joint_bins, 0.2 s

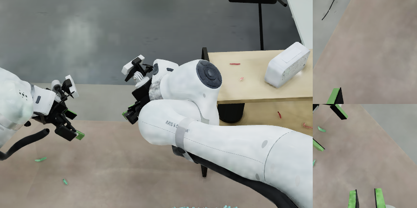R joints 51 12 -12 -103 30 152 -38, 578 97 256, 37 56 -75, 85 -53 2, 22. L joints -25 2 21 -121 -49 132 94, 606 261 154, 24 -55 -80, -90 -43 2, 87. Camera -196 -6 1075, 70 3 -71, 4 -100 0

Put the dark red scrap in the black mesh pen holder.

119 120 125 134 130 107 116 63 125 125 123 131 113 128 130 255
